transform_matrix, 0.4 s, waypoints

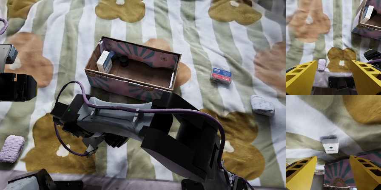R 200 53 69, 29 -30 -91, 73 68 1, 74. L 240 302 249, 39 1 -92, -1 -100 -1, 74. Camera -6 -9 704, 45 -4 -89, -1 -100 3
right matrix: -0.615 0.732 0.293 0.200 0.668 0.682 -0.299 0.053 -0.419 0.012 -0.908 0.069; gripper: 0.074
left matrix: 0.922 -0.008 0.387 0.240 -0.012 -1.000 0.008 0.302 0.387 -0.012 -0.922 0.249; gripper: 0.074

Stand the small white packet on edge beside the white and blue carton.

right matrix: -0.628 0.718 0.300 0.199 0.634 0.696 -0.337 0.047 -0.451 -0.022 -0.892 0.068; gripper: 0.073
left matrix: 0.881 0.003 0.473 0.254 0.003 -1.000 0.001 0.302 0.473 0.000 -0.881 0.261; gripper: 0.073
